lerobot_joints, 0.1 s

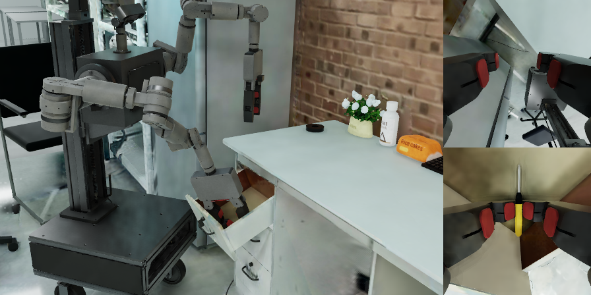R joints -11 111 -32 -67 -112 -47 -165, 451 26 -294, 28 24 -93, 96 -6 28, 3. L joints -72 108 124 -87 154 87 28, 388 425 66, 1 -3 -100, 1 -100 3, 106. Camera 989 -1615 687, -32 88 -34, 94 34 0
{"right_j1.pos": -11.4, "right_j2.pos": 110.7, "right_j3.pos": -32.4, "right_j4.pos": -67.2, "right_j5.pos": -111.8, "right_j6.pos": -47.4, "right_j7.pos": -164.8, "right_grip.pos": 3, "left_j1.pos": -71.5, "left_j2.pos": 107.7, "left_j3.pos": 123.9, "left_j4.pos": -87.5, "left_j5.pos": 154.0, "left_j6.pos": 86.6, "left_j7.pos": 28.1, "left_grip.pos": 100}

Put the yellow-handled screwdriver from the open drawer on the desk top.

{"right_j1.pos": -11.4, "right_j2.pos": 110.7, "right_j3.pos": -32.4, "right_j4.pos": -67.1, "right_j5.pos": -111.7, "right_j6.pos": -47.4, "right_j7.pos": -164.8, "right_grip.pos": 0, "left_j1.pos": -71.5, "left_j2.pos": 107.7, "left_j3.pos": 123.9, "left_j4.pos": -87.5, "left_j5.pos": 154.0, "left_j6.pos": 86.6, "left_j7.pos": 28.1, "left_grip.pos": 100}
